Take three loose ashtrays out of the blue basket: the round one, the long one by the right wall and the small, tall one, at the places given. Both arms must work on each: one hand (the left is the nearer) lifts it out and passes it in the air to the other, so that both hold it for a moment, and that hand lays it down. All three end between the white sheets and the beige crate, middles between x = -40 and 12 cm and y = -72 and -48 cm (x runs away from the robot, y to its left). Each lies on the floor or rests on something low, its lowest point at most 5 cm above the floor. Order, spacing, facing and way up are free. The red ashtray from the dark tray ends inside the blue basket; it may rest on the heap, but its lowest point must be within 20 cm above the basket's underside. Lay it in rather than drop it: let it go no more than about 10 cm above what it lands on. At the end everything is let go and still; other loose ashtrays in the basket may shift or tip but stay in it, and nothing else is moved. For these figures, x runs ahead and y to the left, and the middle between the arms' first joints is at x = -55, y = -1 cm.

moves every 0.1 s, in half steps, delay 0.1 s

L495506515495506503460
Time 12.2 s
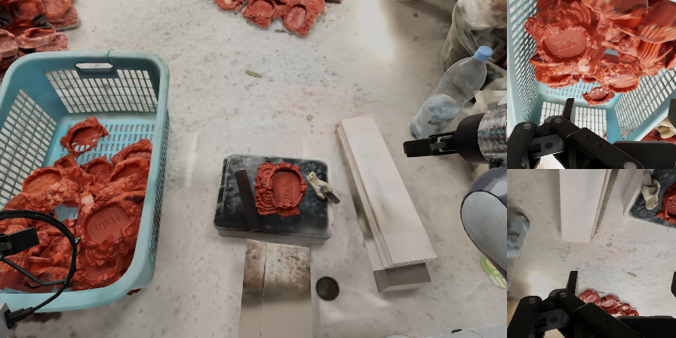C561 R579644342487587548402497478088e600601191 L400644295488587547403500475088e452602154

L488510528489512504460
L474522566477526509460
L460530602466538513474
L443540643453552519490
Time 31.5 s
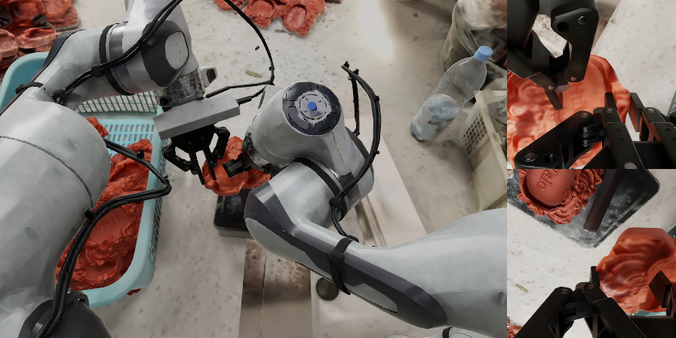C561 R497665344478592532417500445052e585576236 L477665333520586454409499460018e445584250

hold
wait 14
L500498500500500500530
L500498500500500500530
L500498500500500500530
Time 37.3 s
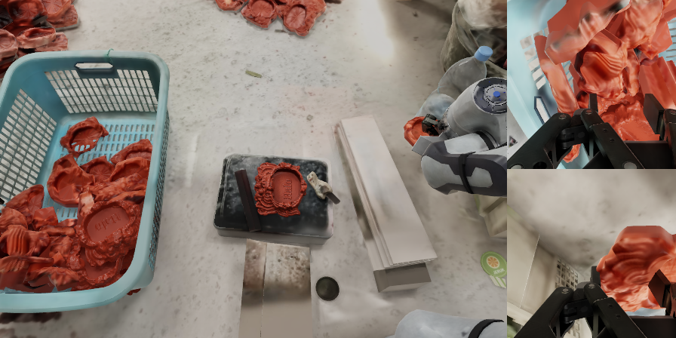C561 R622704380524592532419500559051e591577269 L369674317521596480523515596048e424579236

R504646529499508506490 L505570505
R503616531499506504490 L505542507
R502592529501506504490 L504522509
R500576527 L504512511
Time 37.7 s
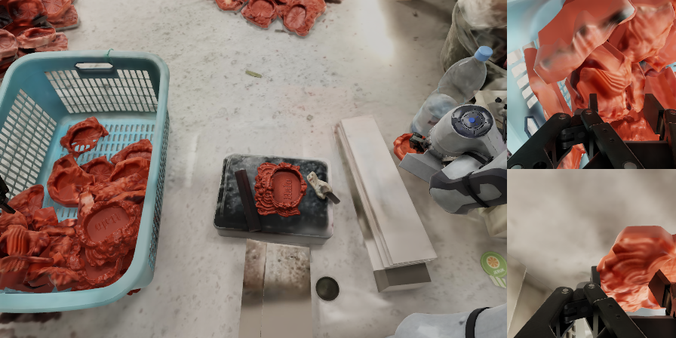C561 R622724381523592531420500560051e598584285 L369683316521596479523516596048e423580239

R500566520 L504510511
R501558516 L504510509
R501554515 L503508505
R501542515 L502506502
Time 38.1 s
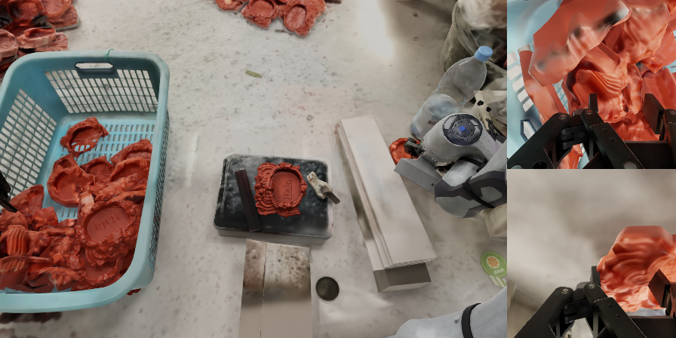C561 R622731382522592531420499560051e599588293 L369684317520596480524515596048e423580239

R501530513 L502504502
R501522513 L502504502
R500516510 L502504500
R500514508
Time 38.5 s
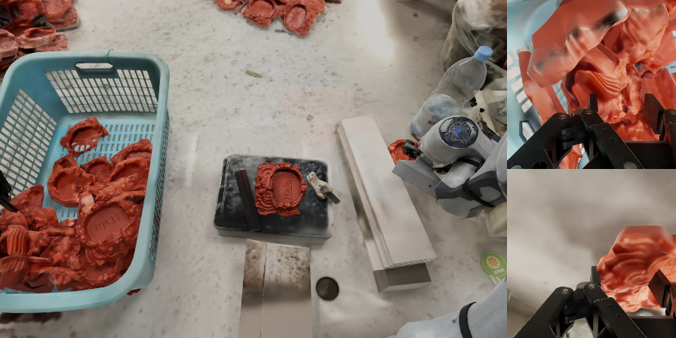C561 R622734383522592531420499560051e598590296 L369684318520596481524514596048e423580239

R501516506
R501516506
R501516506
R499516506
R498516508
R498516508
R499516506
R501516506
R501516506
R501516506
R501516506
R499516506
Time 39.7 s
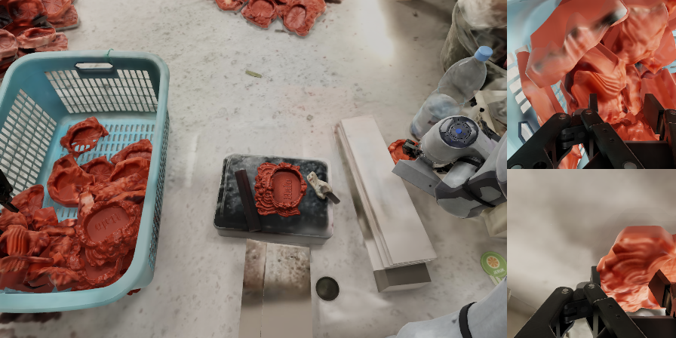C561 R622734383522592531420499560051e598590296 L370684318520596481524514596048e423580239

R499516506
R499512506
R501508506
R501506504
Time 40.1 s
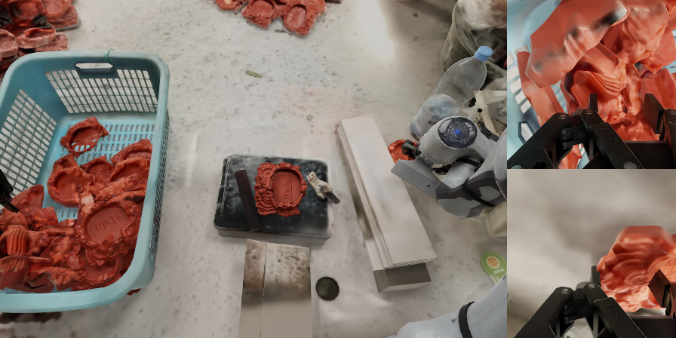C561 R622735383522592531421498561051e598591297 L370684318520596481524514596048e423580239

R499504504
R500504502
R500506502
R500506502
R500506502500502500516 L503512497
R500504502500500500516 L506526493500498500500
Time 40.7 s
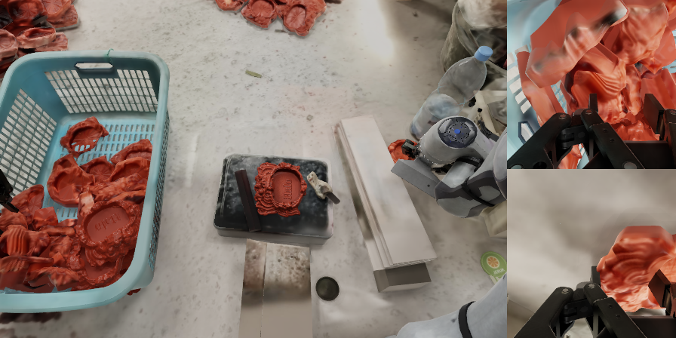C561 R622735384522592531421498561051e598591297 L370685318520596481524514596048e423580239

R500504502500500500516 L511546488500496500500
R500506502500502500510 L516560483
R498492498 L517560485
R495478493 L517556487
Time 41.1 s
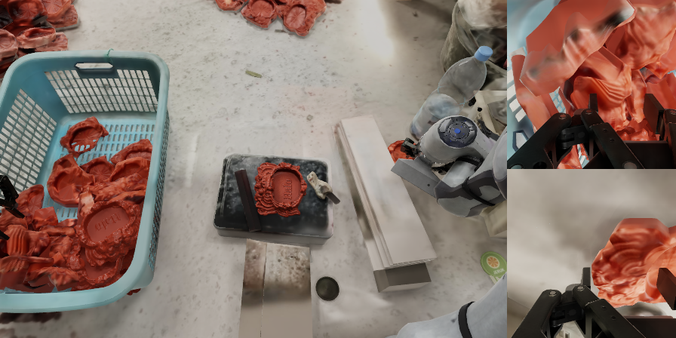C561 R622735384522592532421498561067e598591297 L371691316519596481524514596048e423580239

R492456488 L514544493
R489434483 L511538496
R491412474 L508532500
R493398464 L506530501
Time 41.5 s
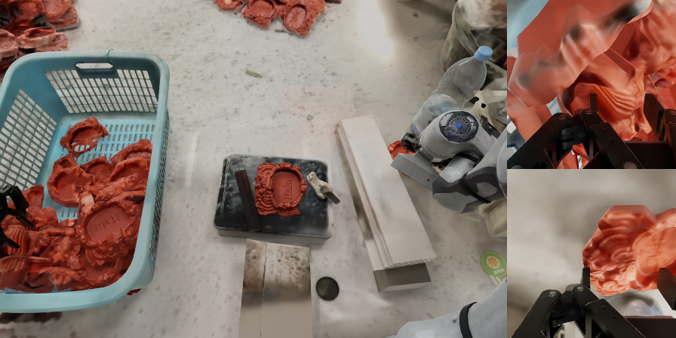C561 R621730387522592533421496561067e598589294 L373697314519596481524514596048e424580239

R493380458494500499500 L503522503
R493368456494500499500 L503516505
R492378453492500498500 L501512506
R492392453492498498500 L500508508
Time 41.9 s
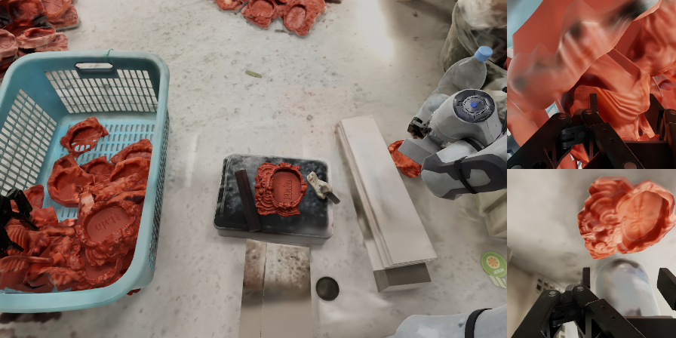C561 R621713388522591534422496562067e596582282 L373700313519596481524514596048e424580239

R492422453492498500500 L498508508
R493450458494498501500 L498508508
R496478462494500501500 L498508508
R495498466493500503500 L498508508
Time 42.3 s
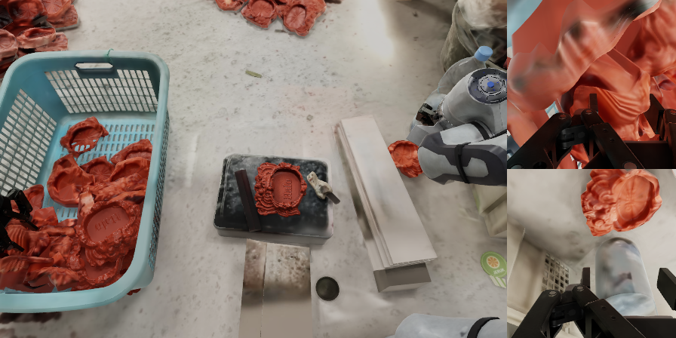C561 R620699386523591534421497562067e591577271 L373700313519596481524514596048e424580239

R495506468491500502500 L498508508
R494508470491500502500 L498508508
R494506472493500503500 L497506505
R493506474493498503500 L497504505
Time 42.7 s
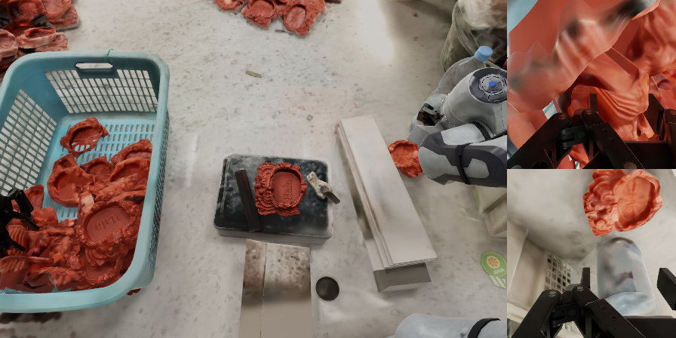C561 R620699385524591534421497562067e591577269 L374700313520596482523514596048e424580239

R493506474493498503500 L495502505
R493506474493498503500 L495498505
R493506474493500503500 L495496505
R493506474493500503500 L495496505
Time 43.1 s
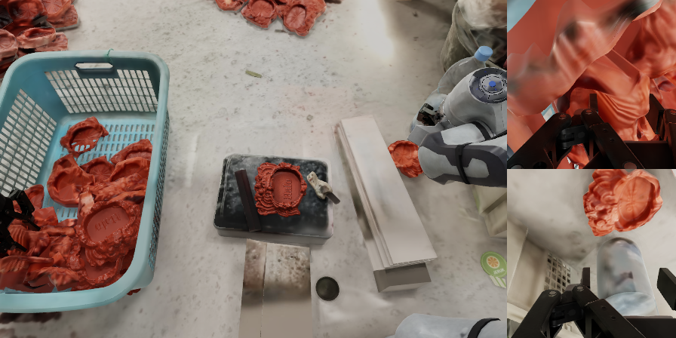C561 R620699385523591533421497562067e591577269 L374701313520596481523514596048e423581240

R497502477 L495496505
R499500477 L495496505
R500498480 L497496503
R500498480
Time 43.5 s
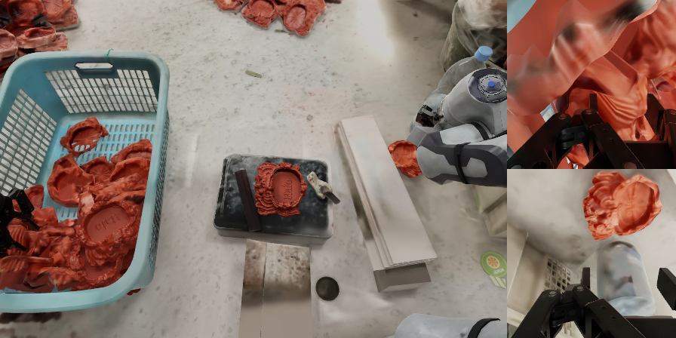C561 R620700384523592533421498562067e591577269 L374701314520596482523514596048e423581240

R500498480
R500498480
R500500480
R500498482
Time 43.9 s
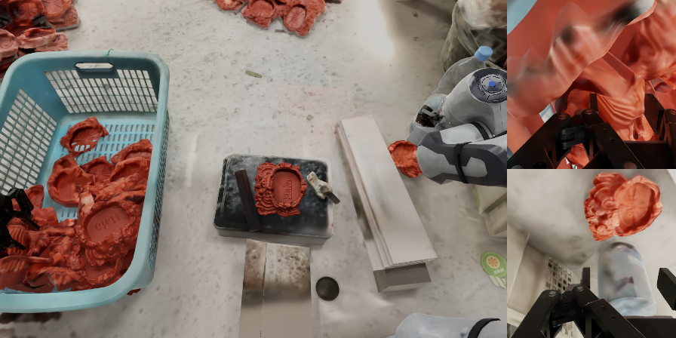C561 R620700384523592532421498562067e590577269 L373701314520596482523514596048e423581240

R499498487
R498498491
R497500493
R499500496
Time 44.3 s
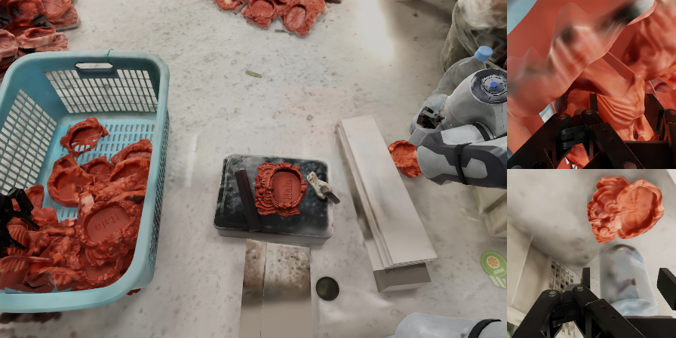C561 R620700383523592531421498562067e590577268 L373701314520596482523514596048e423581240

R499500496
R499500496
R499500496
R499500496
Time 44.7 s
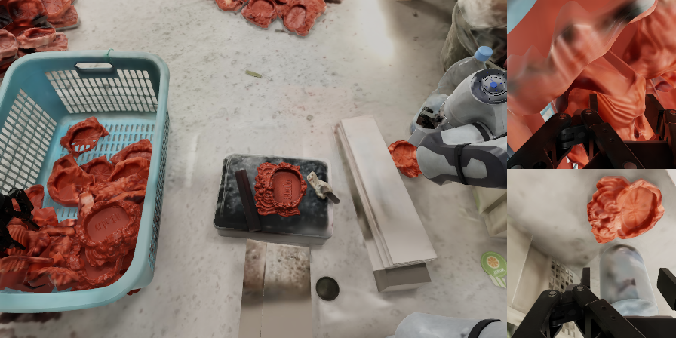C561 R620700382523592531421498562067e590577268 L374701314520596481523514596048e423581240

R499500496500500500521 L498500500500498500460
R501500496500500500521 L498502500500498500460
R500500498500500500519 L498502500500498500460
R500500498500500500505 L498502500500498500470
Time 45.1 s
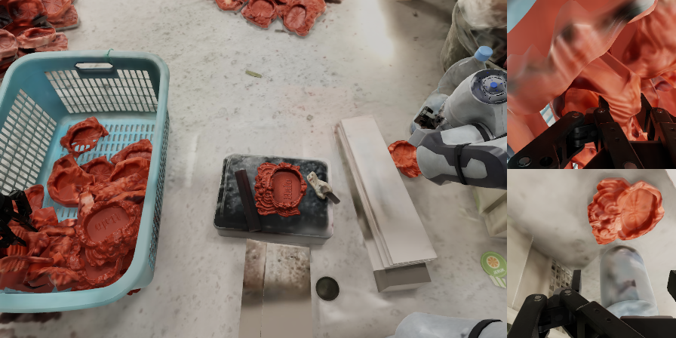C561 R620700382522592531421498562085e590577268 L374700314520596481523514596027e423581240

L496502499500498500475
L496502499500498500475
L496502499500498500475
hold
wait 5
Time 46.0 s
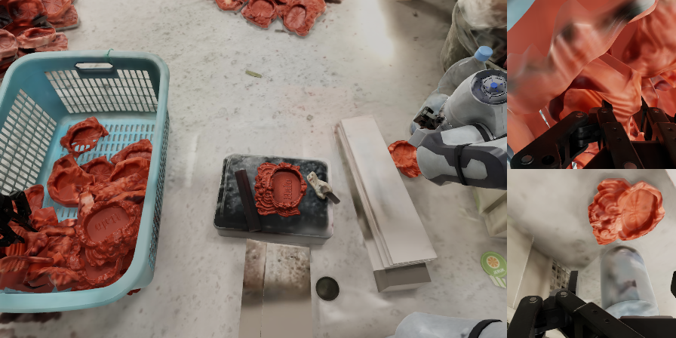C561 R620700382522592531421498562088e590577267 L374700314521596482522514597025e423581241

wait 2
L502498509
L508494520
R494486501 L513488534
R486470497 L519484545
R471436494 L524476550
R457404489 L528468549
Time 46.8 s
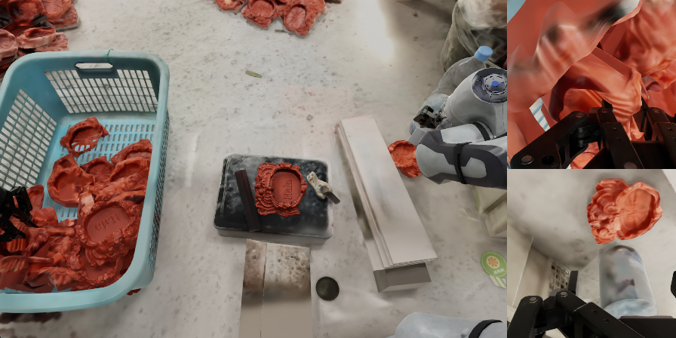C561 R619698382522592531421498562088e589576265 L374700318521596481521514597025e423582242

R438374485 L529444547
R423352479 L530424543
R405358473502488498500 L531402535
R396372469502478498500 L533388528
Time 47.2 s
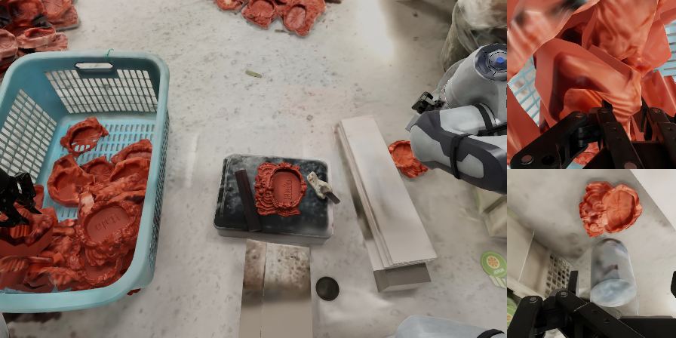C561 R610682379522593531421499562088e584575253 L376695324521596481521515597025e423582244

R387404465502454500500 L543364507
R381432462502434500500 L556342487
R373458454502420500500 L583348483
R368472447502414500500 L606362482505502503490
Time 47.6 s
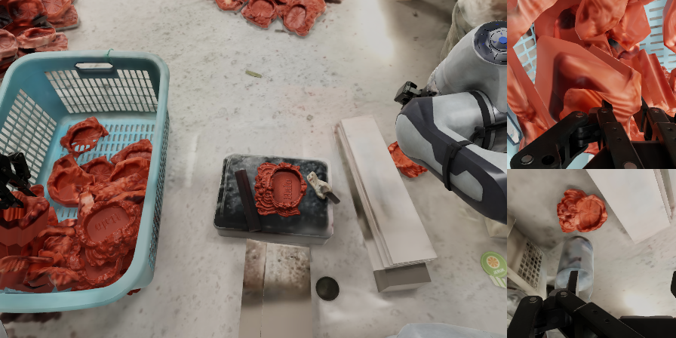C561 R593666374515592536409499541088e581576237 L381679327523595480521515597025e425581242

R363478444502412502500 L634404494507500506490
R357478443502412502500 L653438502507500508490
R357476443502412502500 L670470510507498508490
R356474445502412502500 L679488514507498506490
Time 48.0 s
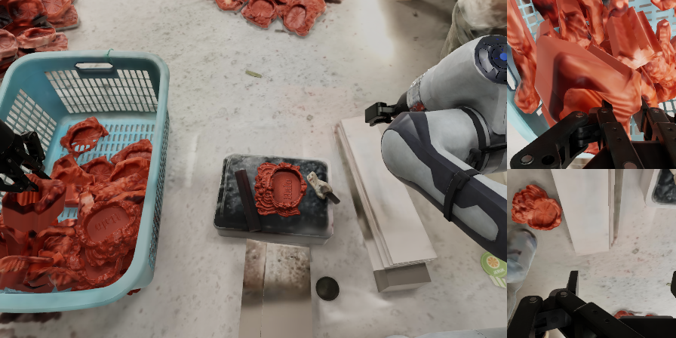C561 R572663366497592539400499496088e588578226 L399665329522596482520513597025e429578233

R356474445502412502500 L679494522511496504490
R356474446502410502500 L681494525514496503490
R356474446502410502500 L678492526514494503490
R356474448502412502500 L679488524514494503490
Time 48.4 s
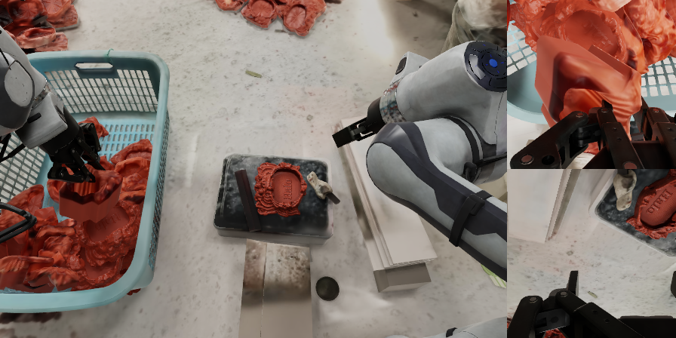C561 R549660357480592534413499451088e597580223 L425666335521596483518513598025e434577231

R357470453502412502500 L679488524514494501490
R356468457502412502500 L677486526514494501490
R363468462500416502500 L674488527514494501490
R369474472498422500500 L673490531514494501490
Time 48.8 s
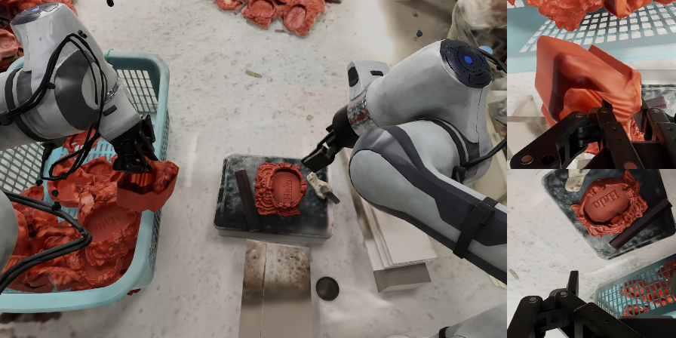C561 R528657346466591523445500417088e605581227 L451666341520597487515510598025e438577231

R388482486498434500500 L665492533514496501490
R402490497498444498500 L656494538512496501490
R426496511497460497500 L633492537510496500490
R443498516497472495500 L615490537508496500490
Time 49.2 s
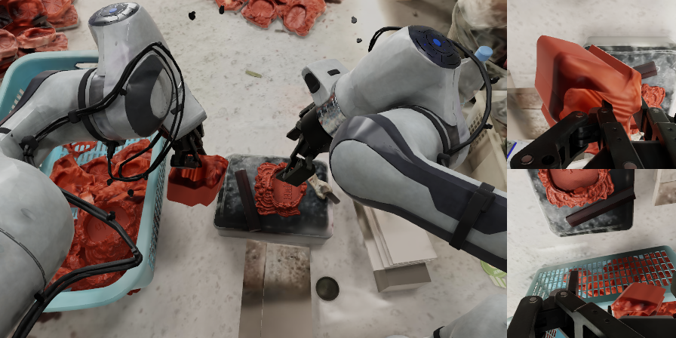C561 R513653338459591510478501403088e607579234 L475666344519598492512506599025e441577233

R462500523497486495500 L583490530508498500490
R476500526497494497500 L562488526508498500490
R484502527 L537486518508500500490
R488502526 L522484511508500502490
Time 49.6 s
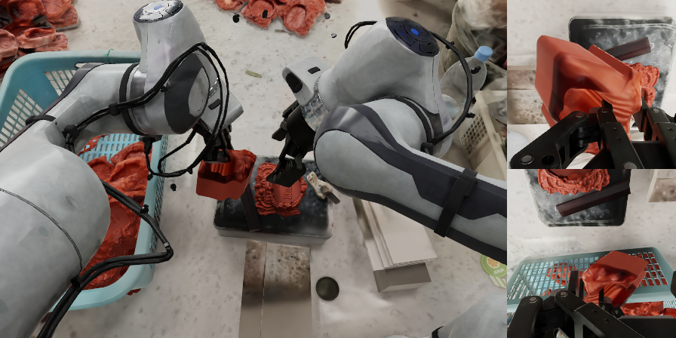C561 R508653337459591506487501401088e605578238 L487667348520598493511505599025e444579237

R490502527 L513482507508500502490
R490502527 L511482504508500502490
R488502526 L511484504506500501490
R488502526 L512484503506502501490
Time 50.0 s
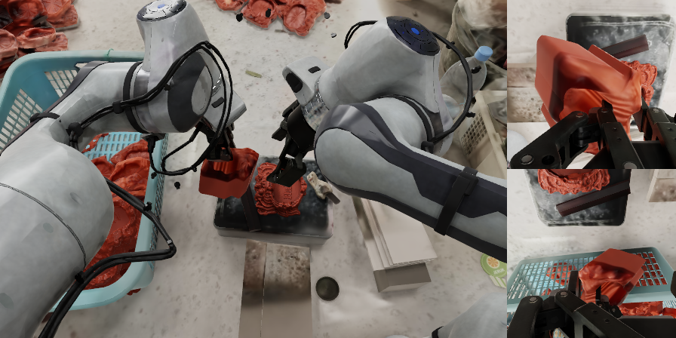C561 R508653338459591506487501401088e605578238 L488667348520598493510505599025e444579238

R489504524 L512484503506502501490
R490504520 L512484503506502501490
R490504516 L512484503506502501490
R493504515 L512484503506502501490
